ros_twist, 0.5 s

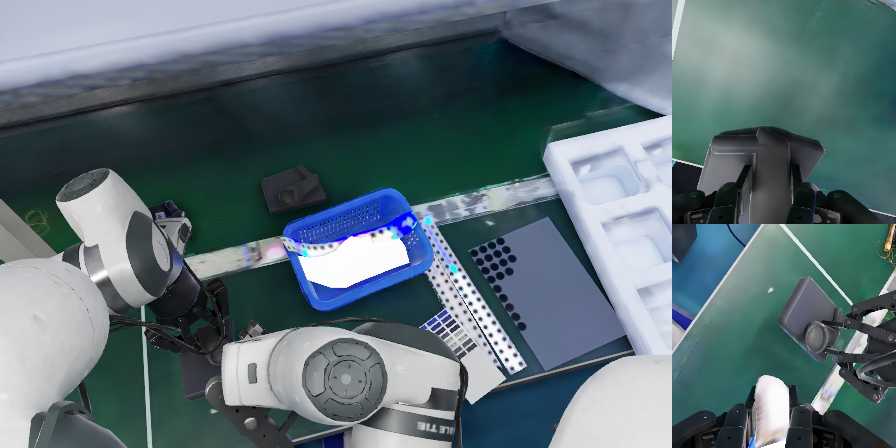R 260 166 235, 35 19 -92, 76 52 39, 28. L 350 258 133, -34 -19 -92, 37 -93 5, 37. Camera 37 141 1045, 44 -13 -89, -29 -96 0

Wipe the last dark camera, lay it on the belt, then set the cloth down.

right_twist: {linear: {x: 0.024, y: 0.026, z: -0.012}, angular: {x: 0.01, y: -0.02, z: 0.00}}
right_gripper: {position: 0.000}
left_twist: {linear: {x: -0.013, y: -0.040, z: 0.016}, angular: {x: 0.02, y: 0.10, z: 0.20}}
left_gripper: {position: 0.000}
